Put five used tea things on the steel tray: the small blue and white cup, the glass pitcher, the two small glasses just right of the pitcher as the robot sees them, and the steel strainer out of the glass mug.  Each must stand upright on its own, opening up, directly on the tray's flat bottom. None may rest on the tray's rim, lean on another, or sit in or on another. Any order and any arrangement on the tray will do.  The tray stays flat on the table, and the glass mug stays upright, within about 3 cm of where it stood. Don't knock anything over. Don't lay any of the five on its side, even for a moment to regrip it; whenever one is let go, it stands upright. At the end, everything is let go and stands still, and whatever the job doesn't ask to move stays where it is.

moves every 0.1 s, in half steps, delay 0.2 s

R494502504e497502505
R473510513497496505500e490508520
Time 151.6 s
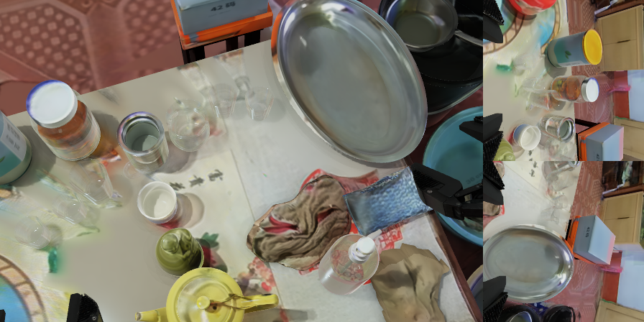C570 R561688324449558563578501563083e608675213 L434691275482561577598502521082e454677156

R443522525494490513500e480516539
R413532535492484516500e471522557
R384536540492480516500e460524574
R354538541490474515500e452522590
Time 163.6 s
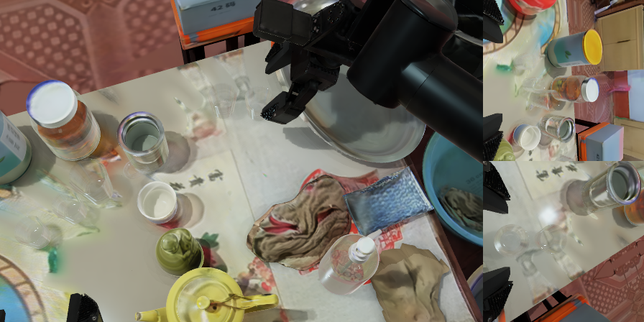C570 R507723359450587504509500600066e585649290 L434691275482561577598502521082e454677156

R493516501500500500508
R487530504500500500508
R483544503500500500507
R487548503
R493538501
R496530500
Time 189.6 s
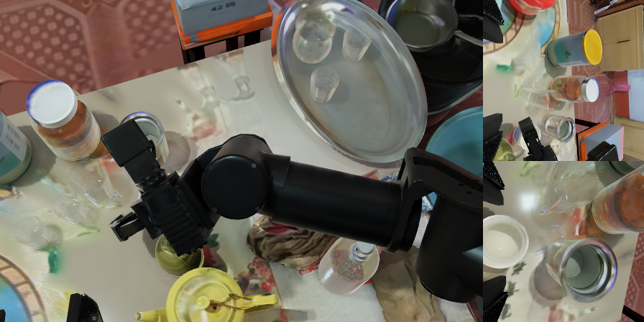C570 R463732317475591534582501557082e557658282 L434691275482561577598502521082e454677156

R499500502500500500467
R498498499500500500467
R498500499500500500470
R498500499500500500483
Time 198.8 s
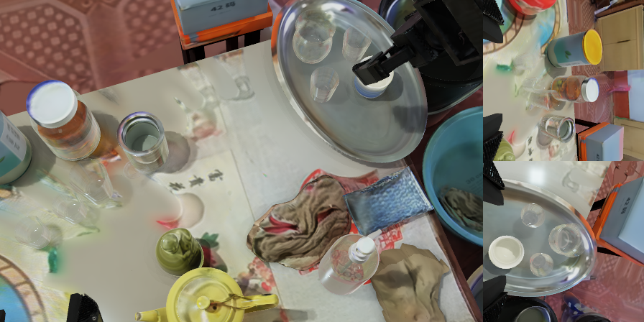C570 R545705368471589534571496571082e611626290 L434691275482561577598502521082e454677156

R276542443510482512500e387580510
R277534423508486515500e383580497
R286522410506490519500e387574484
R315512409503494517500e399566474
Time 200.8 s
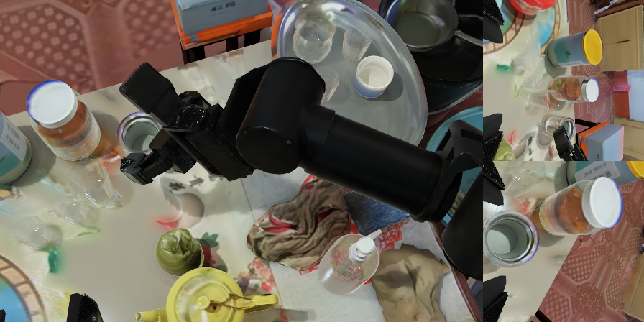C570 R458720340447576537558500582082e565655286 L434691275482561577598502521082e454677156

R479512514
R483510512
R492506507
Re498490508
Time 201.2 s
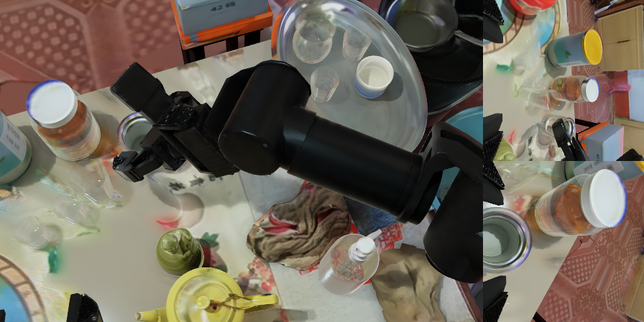C570 R454724343447577537558500582082e559654286 L434691275482561577598502521082e454677156

R498498499500500500478e503490508
R501498503503500499478
R499500502503500499481
R500500500501498498486
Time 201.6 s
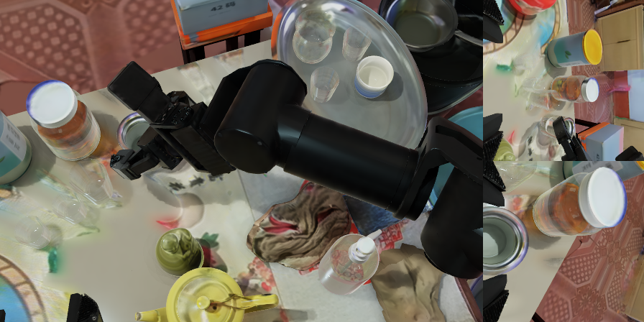C570 R454724343447577537558500581075e558652287 L434691275482561577598502521082e454677156

R499500497500500500486
R498500499500500500486
R498484499
R500468500
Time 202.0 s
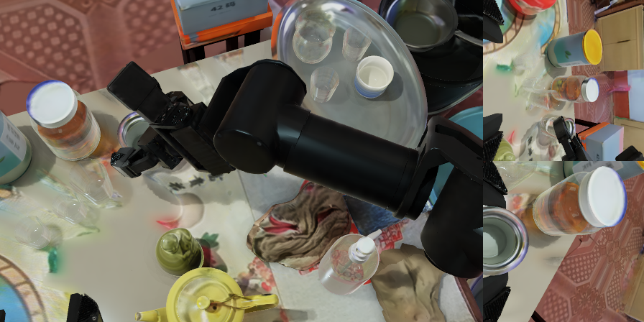C570 R454725343448577537558500582075e558652287 L434691275482561577598502521082e454677156

R498450504
R497442505
R497440505
R497442505
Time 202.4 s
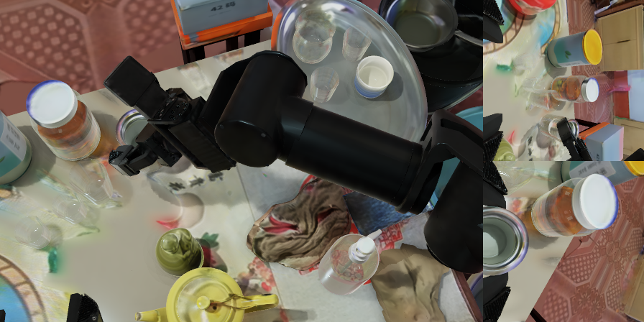C570 R454719342448577537558500582075e559651288 L434691275482561577598502521082e454677156

R499442506
R497442505e506470519
R499462506e506476514
R500484509
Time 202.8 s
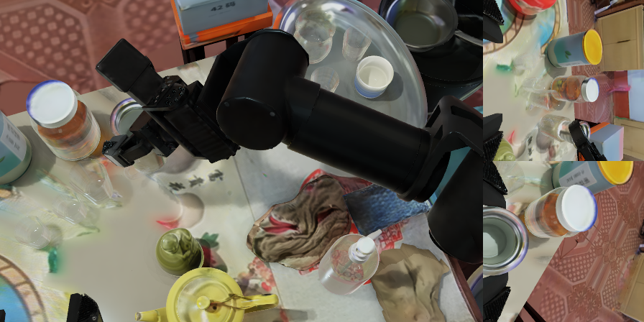C570 R454709342448577536558501582075e560648290 L434691275482561577598502521082e454677156

hold
hold
hold
R518498505
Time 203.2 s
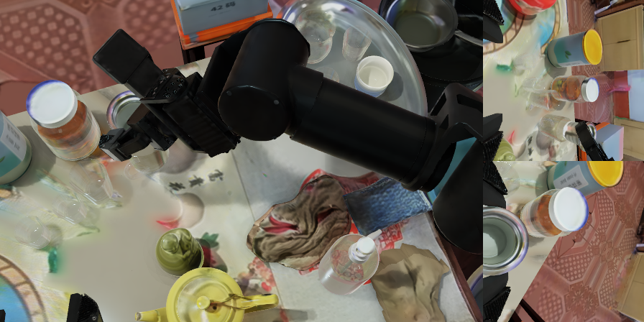C570 R454705343447577537558500582075e561646292 L434691275482561577598502521082e454677156

R538498505500502500490
R556500508500504500490
R560500506499504502490
R563498507500506500490
R564498506
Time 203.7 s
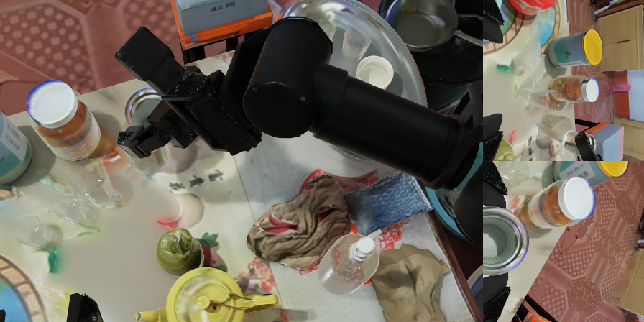C570 R462705344448577538559500581075e568647292 L434691275482561577598502521082e454677156

R562496506499504502490
R563498507
R564498506502504501490
R564496506502504501490
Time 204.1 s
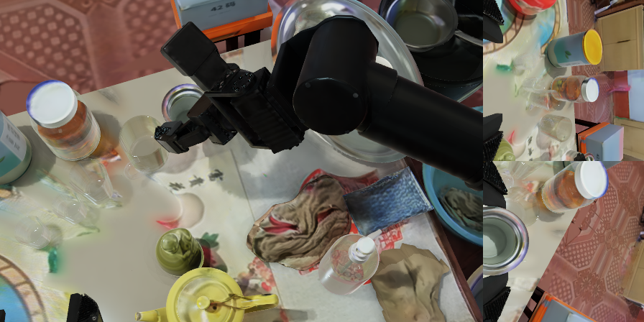C570 R477706346450577540562500579075e582648291 L434691275482561577598502521082e454677156

R563498505499504502490
R563496509499506502490
R563498507
R563498507500504500490
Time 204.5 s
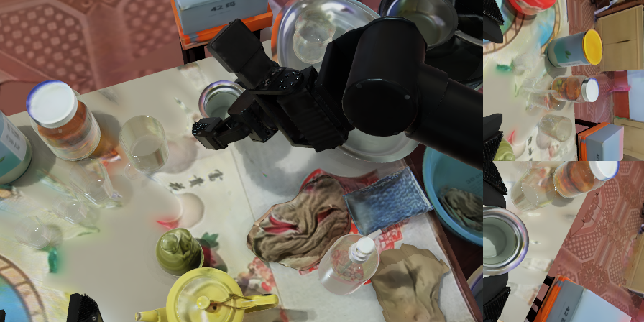C570 R489706347451577541564500577075e592647289 L434691275482561577598502521082e454677156

R563498507500504500490
R562496506501504503490
R563496507499506502490
R563498507
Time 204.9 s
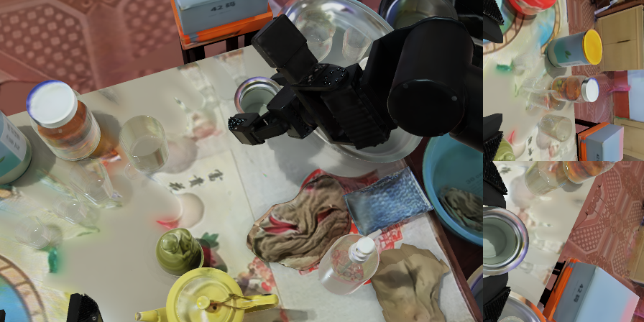C570 R503705349452577543566500575075e603645286 L434691275482561577598502521082e454677156

R563498509502504501490
R565502508502506501490
R563510505
R562512506500504500490
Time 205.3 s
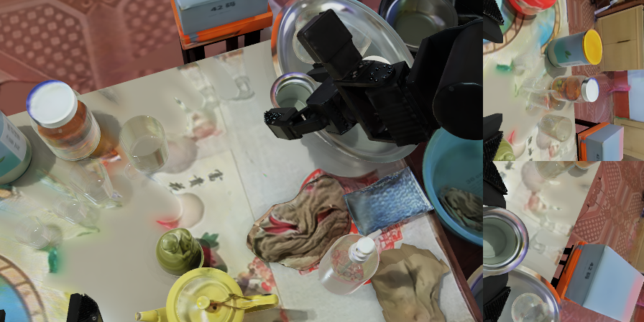C570 R518706351454577545569500572075e614641282 L434691275482561577598502521082e454677156

R563518507
R562522506500504500490
R560528506500506500490
R557532506500506500490
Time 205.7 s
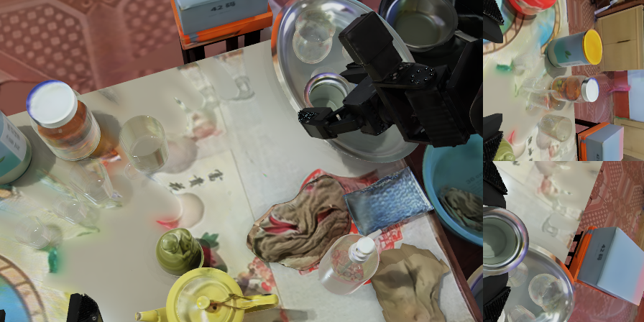C570 R531709352455577546571500570075e622638277 L434691275482561577598502521082e454677156

R555538506
R557540506498506499490
R556544504498506499490
R556542504500504500490
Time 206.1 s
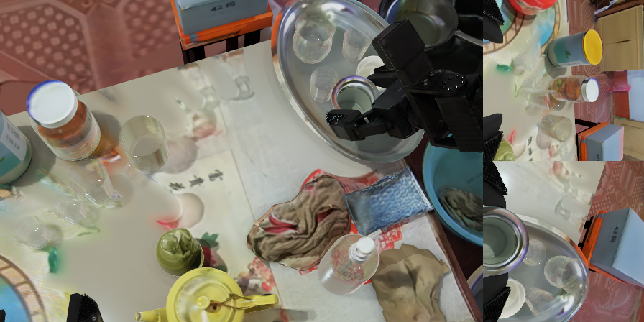C570 R540715354456576547573500568075e627636273 L434691275482561577598502521082e454677156

R547544501
R538544501498504499490
R518538500
R505534498
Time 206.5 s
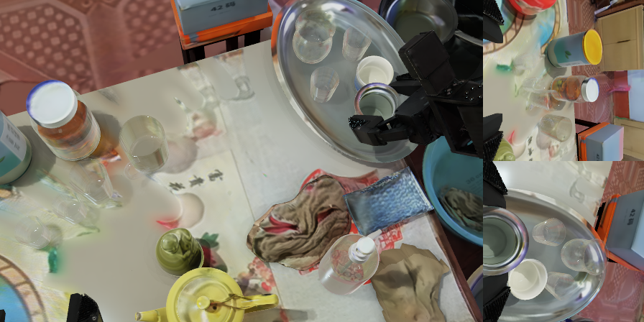C570 R550723355457576549575500566075e629635271 L434691275482561577598502521082e454677156

R499520497
R501510498
hold
hold
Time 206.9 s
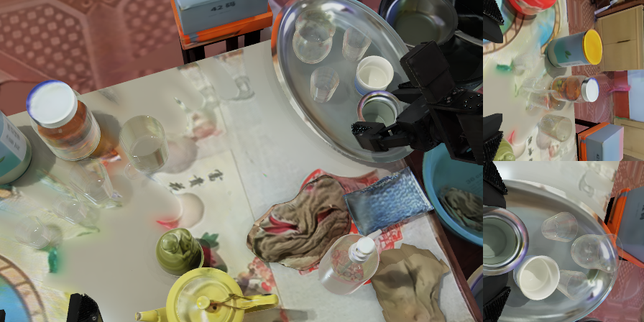C570 R552728355458577548576500565075e629637270 L434691275482561577598502521082e454677156

R500498500500500500514
R498498499500500500508
R500500500500500500507
R500500500
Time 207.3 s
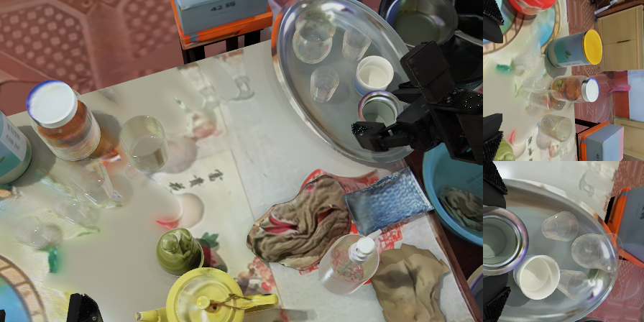C570 R552728355458577548576500565077e629637270 L434691275482561577598502521082e454677156

hold
hold
hold
hold
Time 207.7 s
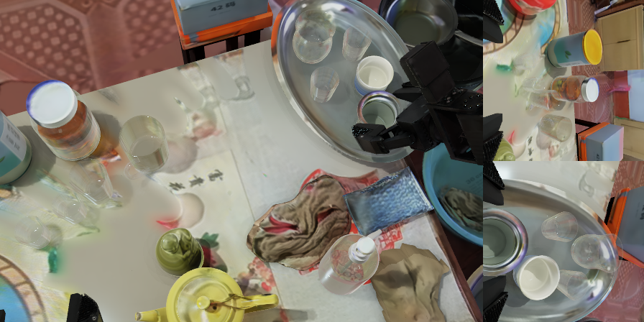C570 R552728355458577548576500565082e629637270 L434691275482561577598502521082e454677156

R505486494
R511470488
R521448481
R523436471
R524430470
R522430469
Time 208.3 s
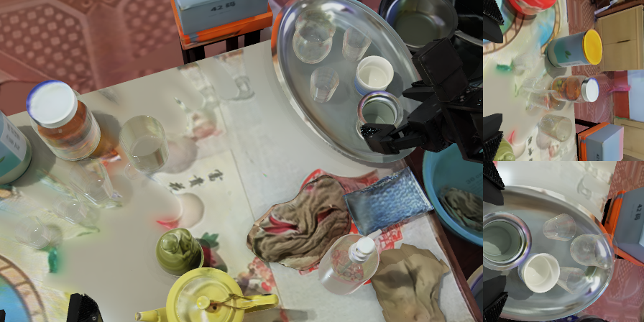C570 R556719351458577548576500565082e634629268 L434691275482561577598502521082e454677156

R512460481
R503488495
R497502496
hold
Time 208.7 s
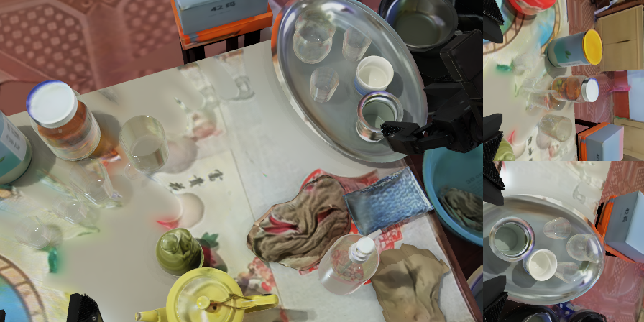C570 R558710347458577549576500565082e638620265 L434691275482561577598502521082e454677156

hold
hold
hold
hold
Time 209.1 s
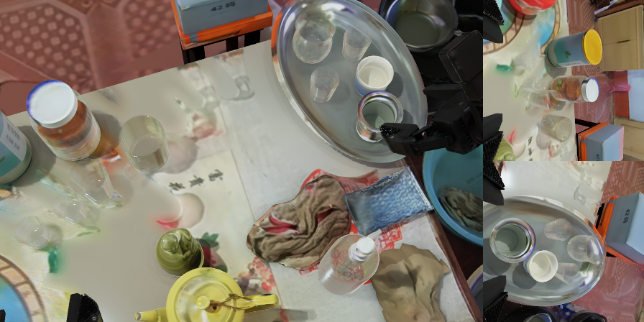C570 R558710347458577549576500565082e638620265 L434691275482561577598502521082e454677156

hold
hold
hold
hold
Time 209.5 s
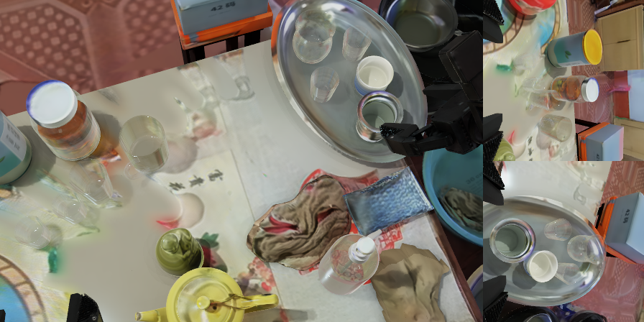C570 R558710347458577549576500565082e638620265 L434691275482561577598502521082e454677156

hold
hold
hold
hold
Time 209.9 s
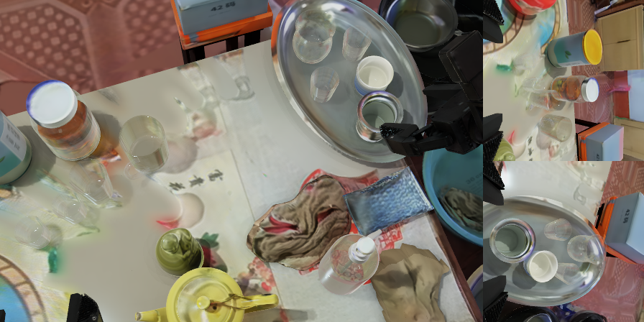C570 R558710347458577549576500565082e638620265 L434691275482561577598502521082e454677156

done
